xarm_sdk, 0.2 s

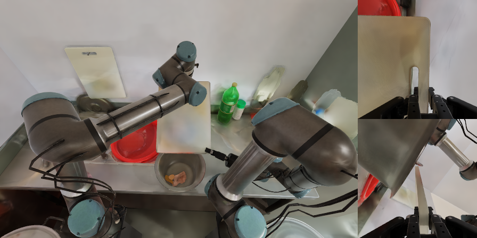R 329 -179 187, 31 93 20, -54 0 84, 18. L 632 -51 388, 53 0 -85, 84 4 53, 21. Camera -111 -42 928, 66 2 -75, 3 -100 1
right.set_servo_cartesian([329.1, -179.5, 186.9, 76.3, 29.9, 154.4])
right.set_gripper_position(171)
left.set_servo_cartesian([632.3, -50.9, 388.5, 147.7, 1.3, 92.1])
left.set_gripper_position(205)

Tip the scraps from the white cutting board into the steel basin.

right.set_servo_cartesian([328.8, -179.4, 186.8, 76.3, 30.6, 154.2])
right.set_gripper_position(3)
left.set_servo_cartesian([629.9, -52.9, 395.1, 146.8, 1.8, 92.1])
left.set_gripper_position(0)
